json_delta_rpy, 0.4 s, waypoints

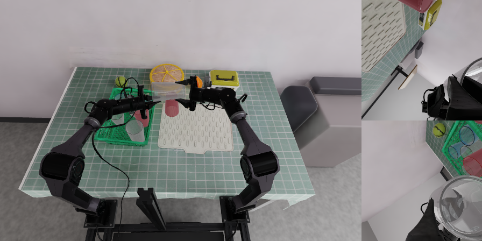R 414 -48 316, 51 80 -33, -53 -1 -85, 69. L 403 49 275, 48 -82 -29, 59 6 81, 11. Camera -147 -25 926, 56 -4 -83, -3 -100 3

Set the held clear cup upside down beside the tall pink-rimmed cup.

{"right": {"position": {"x": 4.9, "y": 2.6, "z": -4.5}, "rotation": {"roll": -0.8, "pitch": -0.3, "yaw": -0.3}, "grip": 0.54}, "left": {"position": {"x": -1.3, "y": -0.7, "z": 1.2}, "rotation": {"roll": -0.3, "pitch": 0.0, "yaw": -1.0}, "grip": 0.34}}
